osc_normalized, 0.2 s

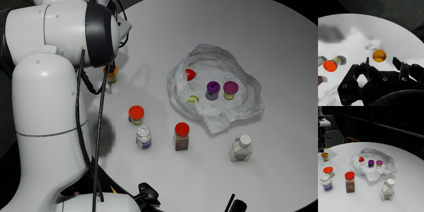R 558 326 93, -2 0 -100, 71 70 -1, 75. Camera -90 -233 1101, 48 27 -83, 48 -87 0

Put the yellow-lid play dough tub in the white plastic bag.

[-0.002, 0.000, -0.001, 0.000, 0.000, 0.000, -0.68]
